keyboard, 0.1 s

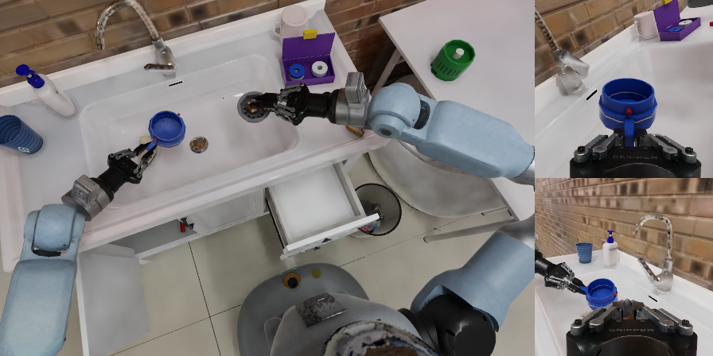R -27 601 373, -92 29 25, 26 -1 97, 13. L -305 734 322, 40 45 80, 77 31 -56, 14. Camera 1339, 0 95 30, 100 0 0

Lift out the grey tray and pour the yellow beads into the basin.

R> x13 L> a12 r3 s6 q2 l2 x14
